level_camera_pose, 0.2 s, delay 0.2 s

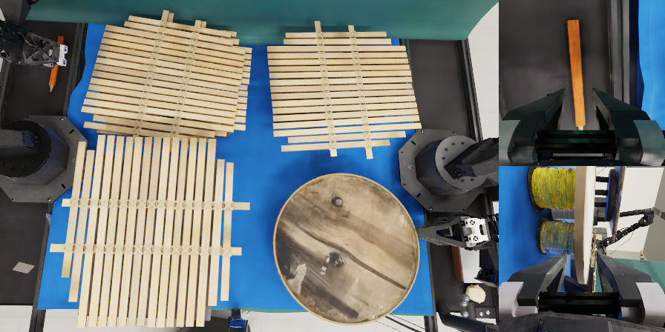R 396 693 22, -99 11 -8, -11 -99 -2, 31. L -454 756 444, 4 95 31, 99 -1 -10, 30. Camera 791, 5 97 23, 100 -5 0
R599673255401511492489401498031 L387689361504595531599499490030

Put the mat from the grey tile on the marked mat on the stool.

R604665265400498507502400500032 L389663356517593532599486491030
